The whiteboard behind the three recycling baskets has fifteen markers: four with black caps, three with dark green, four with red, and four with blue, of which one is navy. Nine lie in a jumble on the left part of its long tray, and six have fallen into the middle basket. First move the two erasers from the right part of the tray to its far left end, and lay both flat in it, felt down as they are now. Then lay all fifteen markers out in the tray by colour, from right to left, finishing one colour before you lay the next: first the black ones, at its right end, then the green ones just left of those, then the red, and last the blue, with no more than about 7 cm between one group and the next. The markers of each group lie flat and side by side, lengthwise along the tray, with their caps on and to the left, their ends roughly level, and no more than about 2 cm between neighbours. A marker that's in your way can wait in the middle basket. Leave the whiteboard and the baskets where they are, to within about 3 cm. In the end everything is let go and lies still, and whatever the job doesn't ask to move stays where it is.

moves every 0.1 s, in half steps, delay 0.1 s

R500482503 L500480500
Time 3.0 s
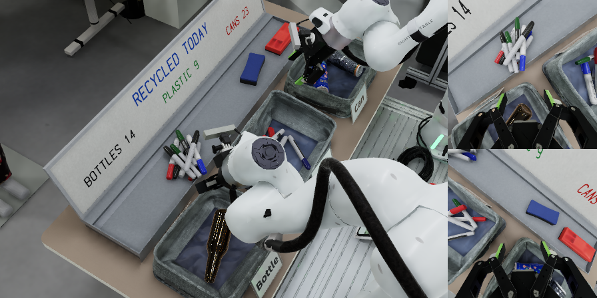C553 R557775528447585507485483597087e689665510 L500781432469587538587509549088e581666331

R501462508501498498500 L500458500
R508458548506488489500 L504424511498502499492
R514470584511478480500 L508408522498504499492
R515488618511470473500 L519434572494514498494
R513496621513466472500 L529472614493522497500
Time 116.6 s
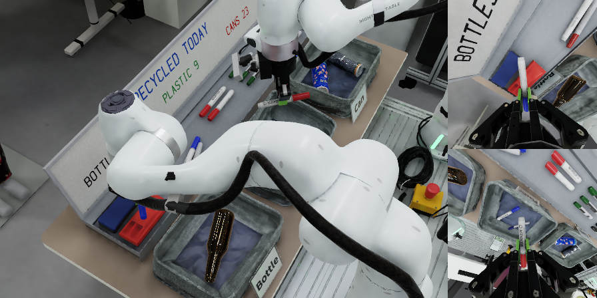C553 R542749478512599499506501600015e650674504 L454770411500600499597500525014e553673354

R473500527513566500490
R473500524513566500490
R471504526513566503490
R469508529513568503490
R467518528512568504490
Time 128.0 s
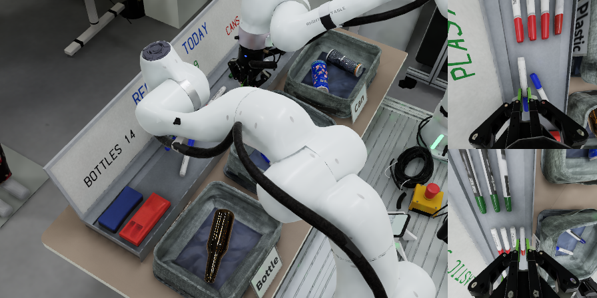C553 R522779512493599488586499448017e643677511 L472784473508599511585499448014e543690378

R519486531503494500505 L497532497
R540470558506488499514 L496538499
R553460574507484498510 L496532502
R563454587507480498521 L497512500
R567454593508478496512 L500504500
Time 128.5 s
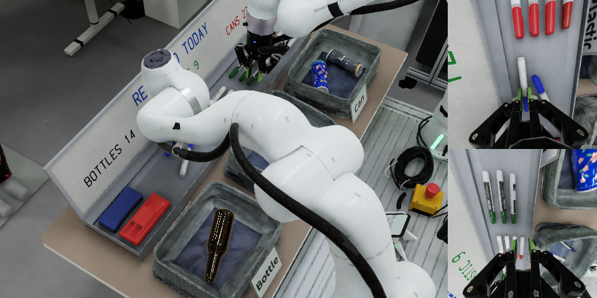C553 R531771527495600492591501458032e649674513 L472790473507599511585500448014e543691379

R567452598508476496524 L500504500499500502514
R568452597508476496514 L500502500
R561456583505480497522 L500492500
R553464574505482497514 L497478500499498502494
R537476550504488498513 L500464497499498502488
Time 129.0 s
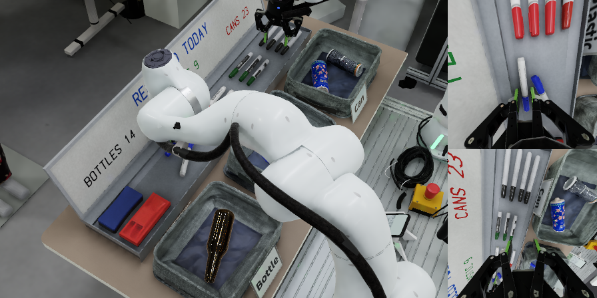C553 R547760551499600498597500477061e659670517 L472788473507599511586500448024e543690378

R527484537504492498508 L502460494497498500492
R513494513 L512464469492482501500
R506498502 L520466447486466504500
L527472432484462507508
L530480434484460507508
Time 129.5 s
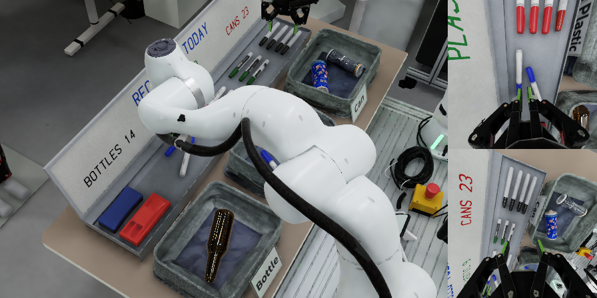C553 R550758556500600500598500480069e662669518 L476778462502600503596498470022e548684374

L520494450488470506515
L512496466491480505510
L505498484496490505507
L502500494
hold
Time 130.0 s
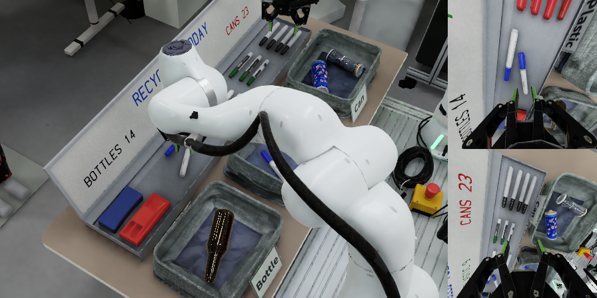C553 R550758555500600500598500480069e662669518 L478778456500600498598500483035e553680370

hold
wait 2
L499518502
L499536504501500498500
L501550506
L501550506504500498500
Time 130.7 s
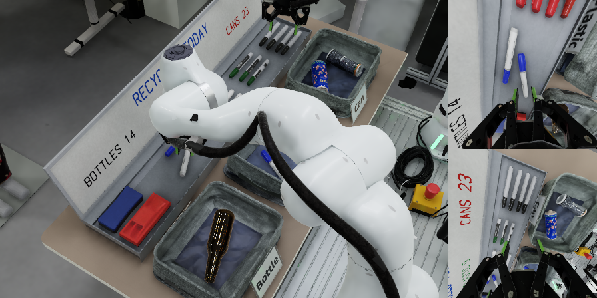C553 R550758555500600500598500480069e662669518 L478784457500600498599500483035e552681371

L500536503
L500530500
L500516500
L500508503
L502502501500502500465
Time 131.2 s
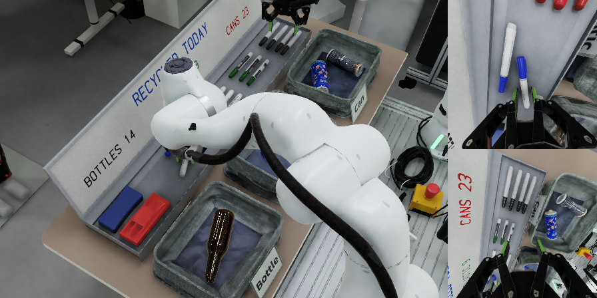C553 R550758555500600500598500480069e662669518 L478790457500600499599500483035e551682373

L502502501500502500465
L500502500500500500470
L500502500500500500480
L500488500500500500486
L500472500501500498486
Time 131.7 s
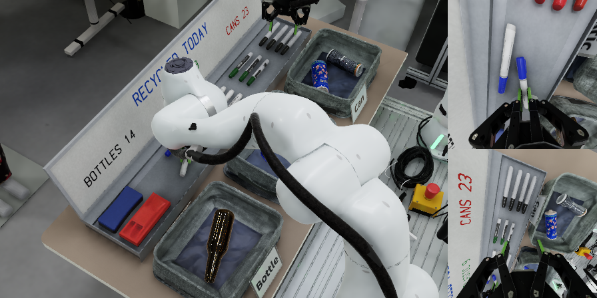C553 R550758555500600500598500480069e662669518 L478789457500600499598500482014e552682372

L502452504501480498486
L502446507500462500490
L503464513500446500490
L505482517498438499490
L505492517500436500490
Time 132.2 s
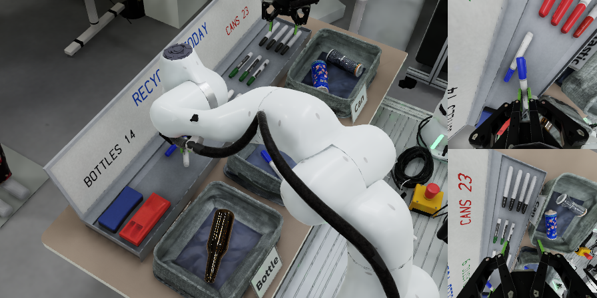C553 R550758555500600500598500480069e662669518 L479780459500600499598500520014e553681372

L502488517500434500490
L505488517500434500490
L503490515500436500490
L503494518500436500490
L505494519500434500490
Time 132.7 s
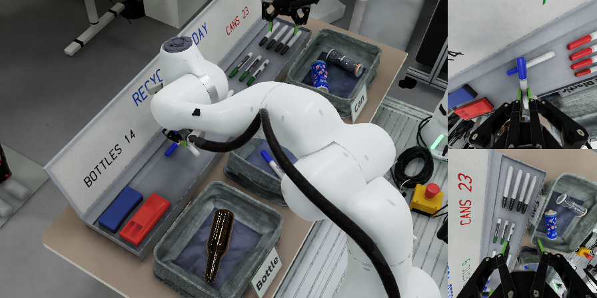C553 R550758555500600500598500480069e662669518 L479778463499600499569501573014e554682374

L503496515501434498490
L503498515500436500490
L503500515500436500490
L502500520500436500490
L503502518501434498490
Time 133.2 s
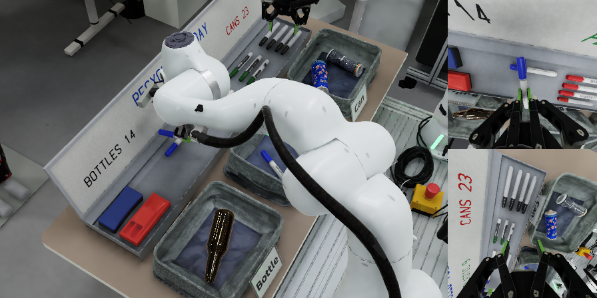C553 R550758555500600500598500480069e662669518 L480777467500600500514500599014e554683377

L503504515500434500490
L505506517500436500490
L505506519500436500490
L502510520501434498490
L501508518500434500490
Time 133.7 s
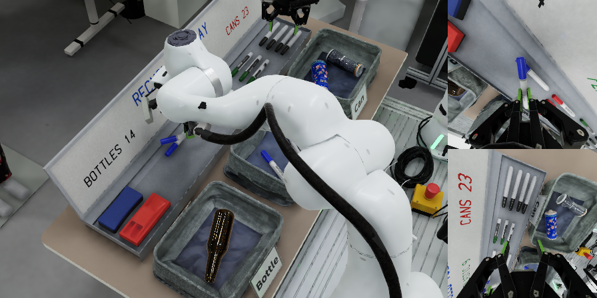C553 R550758555500600500598500480069e662669518 L481779471500600500454500589014e555685380

L502510517500436500490
L503510518500436500490
L503510515500446500490
L501508511500458500490
L502504507500480500490
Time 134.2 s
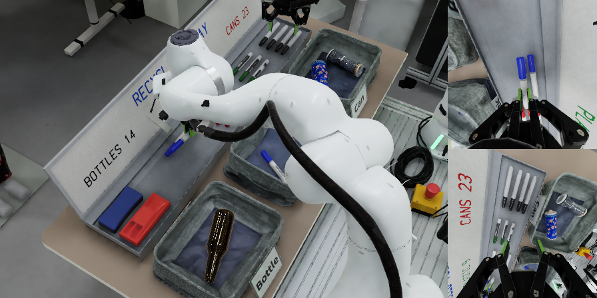C553 R550758555500600500598500480069e662669518 L481782475500600500416500554014e556687384

hold
hold
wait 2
L500516500
L500532500
L499538502
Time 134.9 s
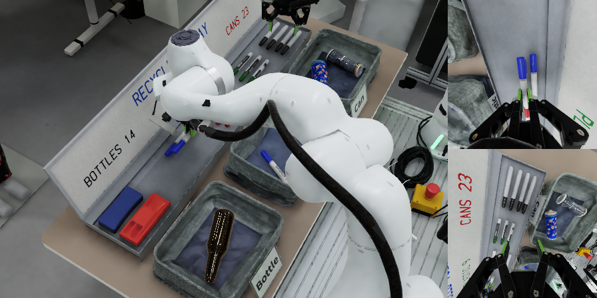C553 R550758555500600500598500480069e662669518 L481786475500600499415500552014e556688385

L500528503
L502510501
hold
L500500500501500498514
hold
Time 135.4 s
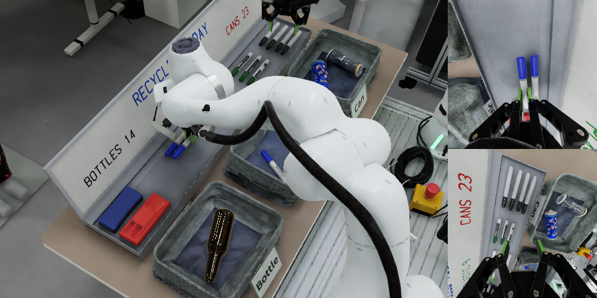C553 R550758555500600500598500480069e662669518 L481788475500600500415500552018e556689386

L500486500
L502474501500500500494
L507454498500504500488
L511446493500508500492
L537438486502532501500
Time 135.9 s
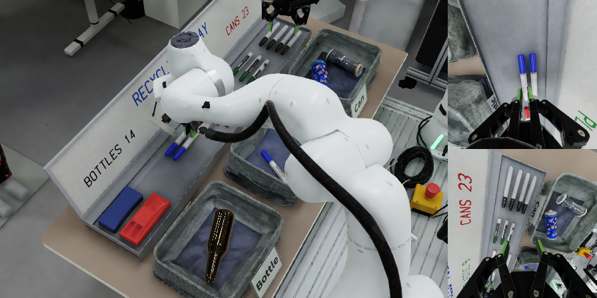C553 R550758555500600500598500480069e662669518 L482780475500600501416500555016e558686382

L559436478500554503500
L573444474502564504505
L570450474502566504505
L567466474502564504510
L569472476502564504506
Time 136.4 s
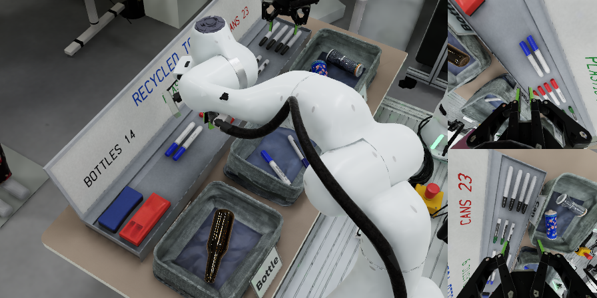C553 R550758555500600500598500480069e662669518 L499766470499600503460497591024e564676369

L570482474503566505511
L570488474503566505506
L570502474502564507506
L569512476501564506500
L567528477501566506500
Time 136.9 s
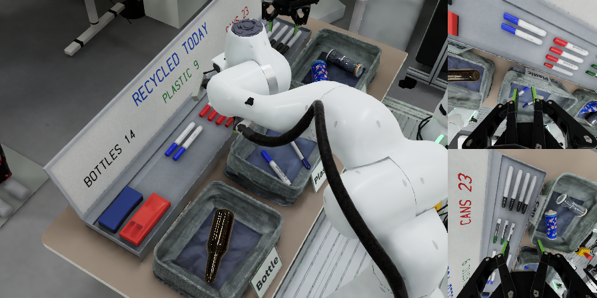C553 R550758555500600500598500480069e662669518 L518764464497600506521495598035e570669355

L567536477502566507500
L569552476501564508500
L570564474501564508500
L563574479501560508500
L558574483502554507500
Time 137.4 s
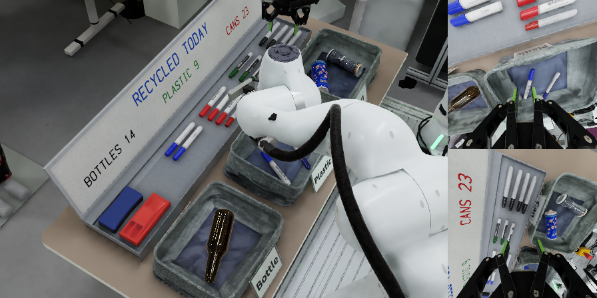C553 R550758555500600500598500480069e662669518 L537780458494599509576498565035e573667348

L540556486501538506500
L526536490500526503500
L508512496500512503500
L504504498
hold
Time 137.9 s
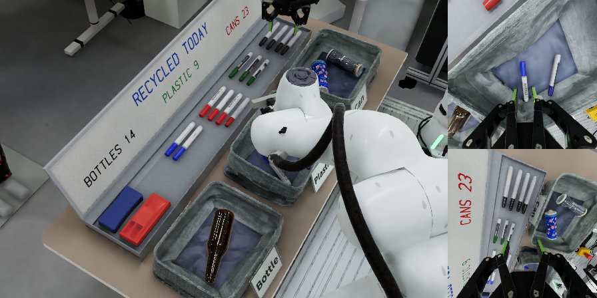C553 R550758555500600500598500480069e662669518 L542786457494599511586500552035e574667349

hold
hold
L497518500
L497536503
L495552506
L495552509498500499500
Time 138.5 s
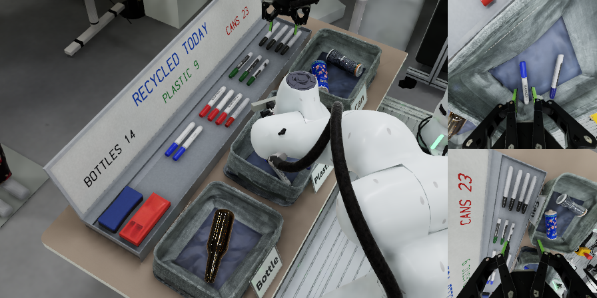C553 R550758555500600500598500480069e662669518 L542792457493599510586500552035e574668351

L495540506
L496530505
L497516503
L499508502
L500502503501500498465
